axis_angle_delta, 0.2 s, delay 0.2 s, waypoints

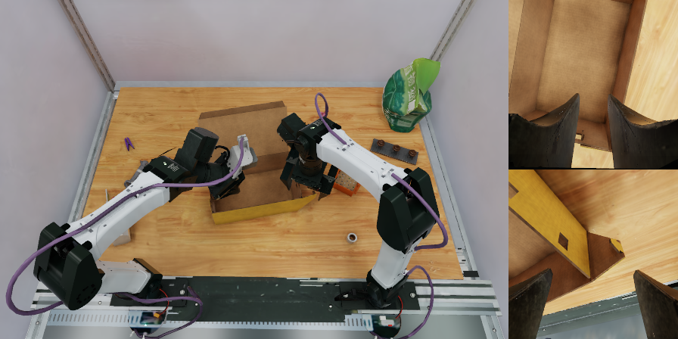R 258 -114 111, 11 -10 -99, -40 -92 5, 87. L 248 77 159, 28 -66 -69, -93 -37 -2, 28. Camera -162 10 956, 50 2 -87, 1 -100 -1

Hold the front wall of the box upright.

right position: 1.3 0.0 1.0; rotation: 0.13 -0.86 -0.50 4.8; gripper: 8.8
left position: -2.5 -1.4 -3.0; rotation: 0.03 0.48 -0.88 8.5; gripper: 2.8
